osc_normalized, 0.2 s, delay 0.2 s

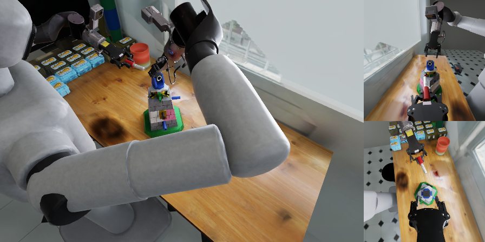R 407 -4 313, 7 57 -82, 99 -14 -1, 57. L 399 188 258, 26 -89 -37, -96 -28 -1, 22. Camera 49 -447 735, 45 43 -78, 69 -73 0

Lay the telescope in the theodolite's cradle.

[-0.004, 0.002, -0.001, 0.001, 0.006, 0.003, -0.66, -0.002, -0.076, 0.005, 0.005, 0.009, -0.044, 1.00]
